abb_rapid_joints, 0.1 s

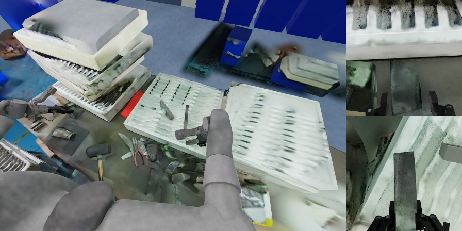R joints 47 93 -65 -83 4 -19 66, 326 -547 160, 11 10 -99, 98 14 13, 21. L joints -34 43 33 -72 -29 46 -29, 570 301 92, 54 -30 -79, -48 -88 1, 52. Camera 30 -406 888, 53 0 -85, 1 -100 1
T_ROB_R: MoveAbsJ [46.6,93.2,-64.7,-82.9,4.4,-19.4,66.2], vmax, fine, tool0;
T_ROB_R: g_MoveTo 21.1;
T_ROB_L: MoveAbsJ [-33.6,42.6,33.3,-72.5,-29.2,45.9,-28.6], vmax, fine, tool0;
T_ROB_L: g_MoveTo 51.8;

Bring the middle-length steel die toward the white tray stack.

T_ROB_R: MoveAbsJ [47.4,93.8,-63.9,-83.2,4.9,-19.3,67.2], vmax, fine, tool0;
T_ROB_R: g_MoveTo 0.0;
T_ROB_L: MoveAbsJ [-33.5,42.5,33.2,-72.5,-29.2,45.9,-28.6], vmax, fine, tool0;
T_ROB_L: g_MoveTo 52.5;
